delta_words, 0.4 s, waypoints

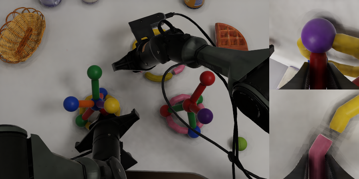R -6 782 376, -32 91 25, 89 19 41, 16. L -73 754 220, -6 66 75, -85 36 -39, 17. Camera 805, -1 93 36, 100 1 0

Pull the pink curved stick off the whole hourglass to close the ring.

R right 2 down 2 tipaway 0 close 12 L right 0 close 10
